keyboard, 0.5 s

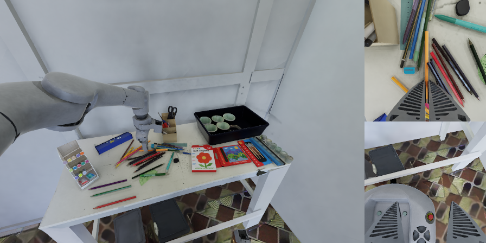R 235 926 191, -2 96 27, 100 2 2, 119. L -210 622 588, -8 100 5, 6 6 -100, 5. Base. Camera 647, 0 59 81, 100 1 0

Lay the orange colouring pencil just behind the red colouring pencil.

L> d3 r9 w9 x5
